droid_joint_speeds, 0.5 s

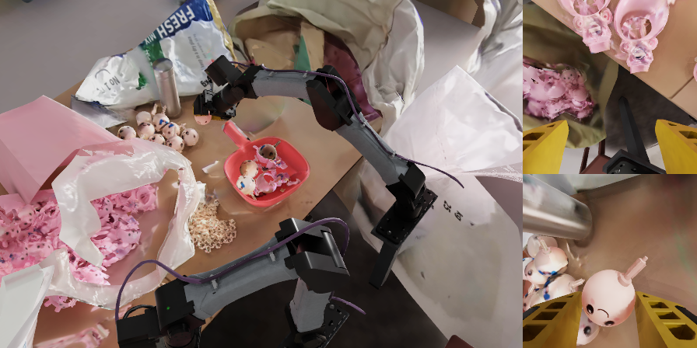R joints 7 147 124 -28 -7 49, 632 -118 51, 60 20 -77, -46 -70 -54, 45. L joints 56 87 65 -64 3 20, 160 435 118, 8 3 -100, 58 -81 3, 75. Camera -165 580 1137, 39 -46 -80, -77 -64 0

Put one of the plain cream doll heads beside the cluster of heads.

[0.00, 0.00, 0.01, -0.01, 0.00, -0.01, 1.00, -1.01, -0.07, 0.10, 0.02, -0.06, -0.46, 0.18]
